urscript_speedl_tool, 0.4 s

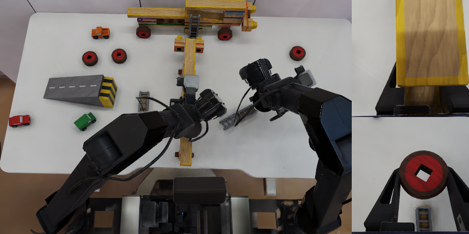R 325 829 360, 55 71 43, 43 20 -88, 51. L 39 872 351, 0 74 67, 100 4 -4, 31. Camera 954, 0 95 32, 100 0 0

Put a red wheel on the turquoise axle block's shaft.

speedl(in_tool([0.000, 0.000, 0.000, 0.00, 0.00, 0.00]), a=5) # right
rq_move(230) # right
speedl(in_tool([-0.016, 0.004, 0.019, 0.00, 0.01, 0.00]), a=5) # left
rq_move(255) # left
